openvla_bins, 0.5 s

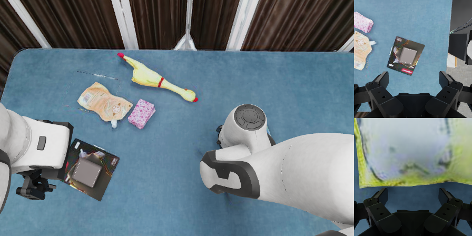R 163 116 880, 1 36 93, 28 89 -35, 85. L -260 100 554, -2 35 94, -4 93 -35, 85. Camera 874, 1 -36 -93

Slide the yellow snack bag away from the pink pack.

186 125 129 127 144 169 255 128 128 128 128 128 128 255
